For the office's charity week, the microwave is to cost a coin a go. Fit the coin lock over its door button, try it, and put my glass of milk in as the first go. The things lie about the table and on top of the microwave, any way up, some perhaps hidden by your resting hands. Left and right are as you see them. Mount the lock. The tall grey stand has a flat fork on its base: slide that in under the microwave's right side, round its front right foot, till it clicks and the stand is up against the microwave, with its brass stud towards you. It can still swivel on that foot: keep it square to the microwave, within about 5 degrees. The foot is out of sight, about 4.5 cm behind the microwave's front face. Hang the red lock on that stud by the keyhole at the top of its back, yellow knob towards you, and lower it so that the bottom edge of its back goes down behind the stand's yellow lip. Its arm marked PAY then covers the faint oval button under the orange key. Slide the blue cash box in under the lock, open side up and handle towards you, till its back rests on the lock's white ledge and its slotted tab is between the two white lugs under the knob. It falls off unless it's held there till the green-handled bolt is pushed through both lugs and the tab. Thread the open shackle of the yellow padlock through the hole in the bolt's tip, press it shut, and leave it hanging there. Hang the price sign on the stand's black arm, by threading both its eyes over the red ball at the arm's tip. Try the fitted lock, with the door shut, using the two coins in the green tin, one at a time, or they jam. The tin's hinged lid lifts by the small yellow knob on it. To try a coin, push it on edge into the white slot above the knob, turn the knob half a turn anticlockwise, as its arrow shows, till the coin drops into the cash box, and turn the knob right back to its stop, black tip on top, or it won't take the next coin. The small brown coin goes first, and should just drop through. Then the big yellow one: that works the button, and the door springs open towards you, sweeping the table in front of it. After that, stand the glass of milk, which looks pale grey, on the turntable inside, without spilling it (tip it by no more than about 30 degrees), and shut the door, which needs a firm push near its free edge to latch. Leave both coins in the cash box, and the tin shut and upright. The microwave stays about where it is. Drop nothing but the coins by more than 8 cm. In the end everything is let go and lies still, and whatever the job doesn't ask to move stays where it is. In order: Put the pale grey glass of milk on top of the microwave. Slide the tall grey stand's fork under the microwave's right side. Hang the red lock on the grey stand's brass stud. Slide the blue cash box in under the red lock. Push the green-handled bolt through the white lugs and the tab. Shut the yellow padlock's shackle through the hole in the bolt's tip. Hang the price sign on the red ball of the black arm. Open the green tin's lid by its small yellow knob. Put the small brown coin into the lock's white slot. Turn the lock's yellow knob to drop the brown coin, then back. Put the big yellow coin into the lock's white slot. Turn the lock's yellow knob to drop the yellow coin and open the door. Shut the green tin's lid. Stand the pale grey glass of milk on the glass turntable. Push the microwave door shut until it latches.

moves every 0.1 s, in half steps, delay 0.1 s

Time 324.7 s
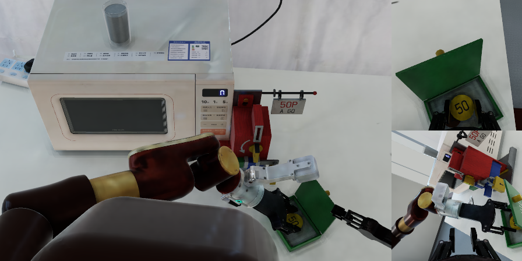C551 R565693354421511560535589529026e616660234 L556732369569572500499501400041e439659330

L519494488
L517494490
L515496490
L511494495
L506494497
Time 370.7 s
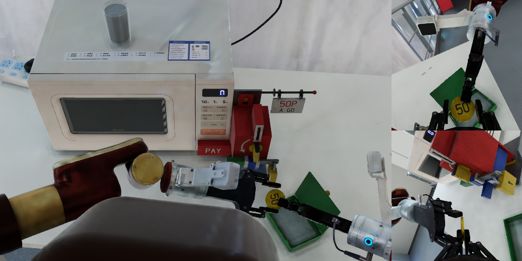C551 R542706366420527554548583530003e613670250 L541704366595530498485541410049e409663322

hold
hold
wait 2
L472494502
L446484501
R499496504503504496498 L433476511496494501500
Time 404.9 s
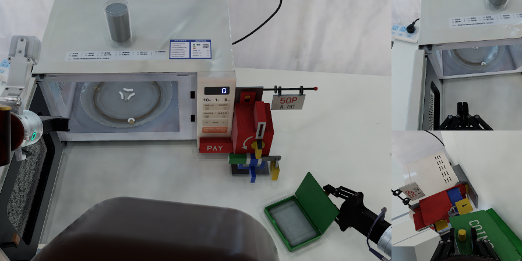C551 R569716377438520576487593466024e593688246 L431677396506570571600500492000e368637290

R500502500500500500488
R500502500500500500490
R500502500500500500492
R500502500500500500493
R500502500500500500495
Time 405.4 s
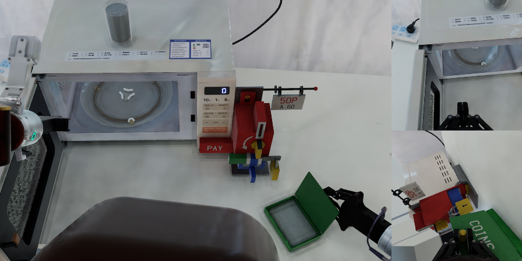C551 R569716377438519576487593466013e593688247 L431677396506570571600500492000e368637290

R500500500500500500495
R496500499503500492504 L511490521508498499512
R491498495506500483500 L521482540516498500512
R487496494509500479500 L527476553522500499527
R485496492511500476500 L530476559524500499520
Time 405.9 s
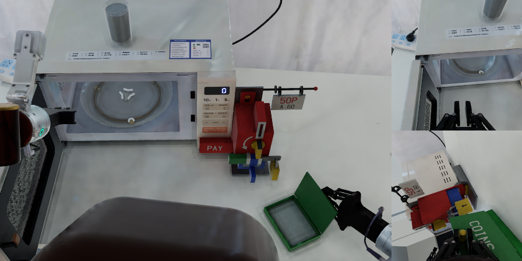C551 R568716377440522577495595469013e592689245 L434674401506564576600500493013e369639293

R487496492510500481500 L527480553522500499513
R487498492510500481500 L531482551522500499519
R487498492509500479500 L529478555524500499517
R487498492509502479500 L531482553522500499511
R487500490509502479500 L525482553522500499521
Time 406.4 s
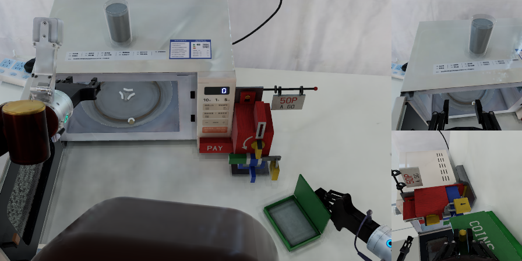C551 R565715376445526579514597478013e590689241 L443666415507546589600500493044e375644301

R485500490509500479500 L531480556522500499519
R485500490509500479500 L527482555520498499513e532532530
R485502492509500479500 L529480555522500499509e536532530
R483502490509500477500 L525478557524500497507
R483502490509500479500 L523480554522500499505
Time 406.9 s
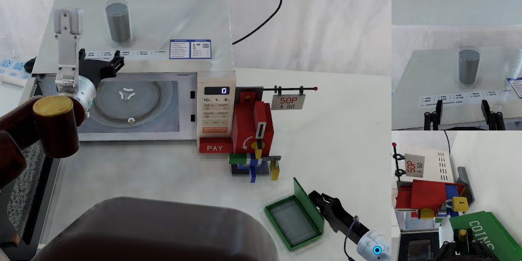C551 R562714374451529582534593487013e588689235 L451660429508526596600500492067e383650309

R480504488511498476500 L522486548518498500500
R476506489513498472500 L522484548520498499500
R476508487514500468500 L514488528512500500500
R474508487514500468500 L499502510
R474510487514498470500 L494498503
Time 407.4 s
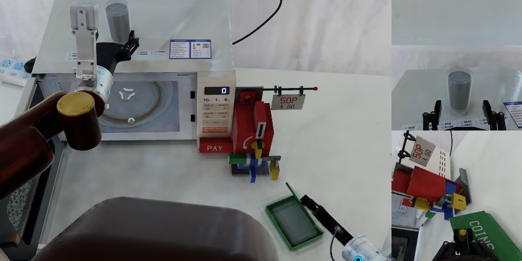C551 R558716372459531586558582498013e588688230 L457656438508512599600499492070e390654314

R474512487514498470500 L496500502
R476514487514498468500 L496500502
R476514487514498468500 L496500502
R476516489514498470500 L496500502
R478516489514500470500 L496500502
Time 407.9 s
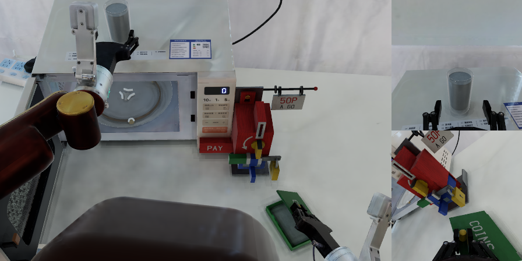C551 R553719370468530590579560508013e587686227 L457656439507512599600500493070e390653314

R481518490514500468500
R481518490514500468500
R483520492514500470500
R485520492513500472500
R489514495508500483500
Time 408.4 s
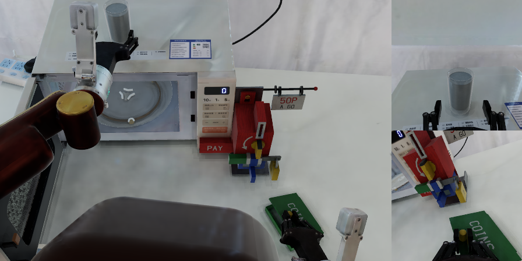C551 R549723368477525594594532514013e587686225 L457656439507512599600500493070e390653314

R492510497506500487500
R496512499508500483500
R496514499510500481500
R496508501506500487500
R496508501505500489500
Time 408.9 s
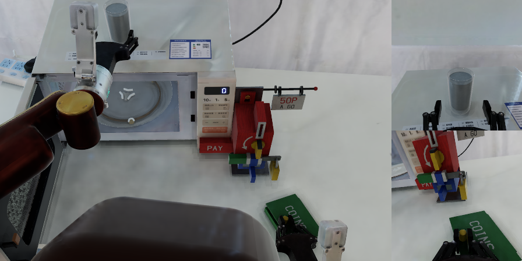C551 R548726367481521596597516516013e586687226 L456656439507512599600500493070e390653314

R496510499506500485500
R498508498505500489514e488506500
R498502500502500498514e490504497
R500500500500500502511
R502500500
